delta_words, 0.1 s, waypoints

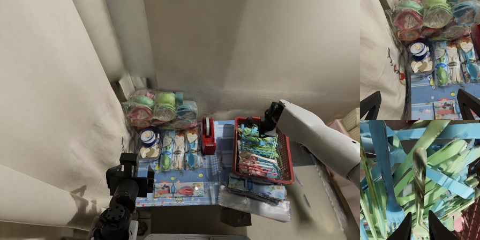R 403 806 451, 0 100 1, 23 -1 97, 19. L -156 560 197, -4 58 82, 99 12 -3, 88. Base. Camera 889, -2 83 56, 100 2 0

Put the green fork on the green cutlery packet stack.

R left 1 down 6 away 1 tipnear 1 open 1 L right 0 tipnear 1
